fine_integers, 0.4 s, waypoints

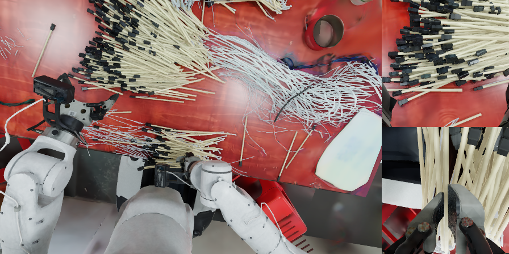R 127 -32 50, -22 36 -91, 97 17 -17, 3. L 352 246 179, 80 -11 -59, -14 -99 0, 120. Camera 403 -7 722, -21 -4 -98, 19 -98 0
12690,-3167,5006,-17845,-20560,-1783,310,35226,24600,17922,27426,-1997,13839,12020

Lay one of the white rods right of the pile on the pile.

12774,-3088,5148,-17726,-20679,-1773,1809,35226,24600,17922,27425,-1997,13839,12020
